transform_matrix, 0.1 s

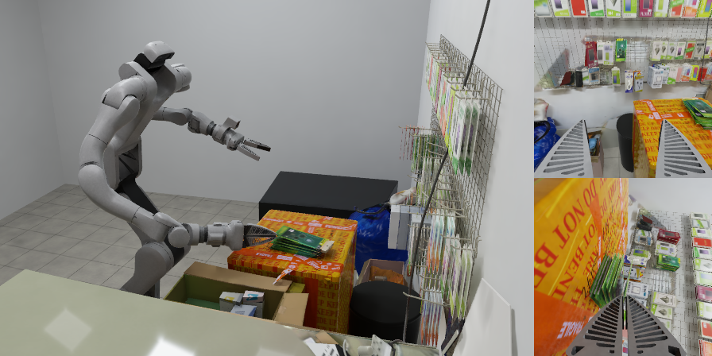R 539 -171 58, 82 56 -14, 3 20 98, 4. L 346 256 218, 94 -1 -34, -2 -100 -2, 119. Camera 1057 -1673 855, -32 88 -34, 94 34 0
right matrix: -0.577 0.025 0.817 0.539 0.803 0.201 0.561 -0.171 -0.150 0.979 -0.136 0.058; gripper: 0.004
left matrix: 0.338 -0.020 0.941 0.346 -0.026 -1.000 -0.012 0.256 0.941 -0.021 -0.339 0.218; gripper: 0.119

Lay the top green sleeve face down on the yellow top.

right matrix: -0.578 0.026 0.816 0.532 0.802 0.203 0.562 -0.181 -0.151 0.979 -0.138 0.057; gripper: 0.000
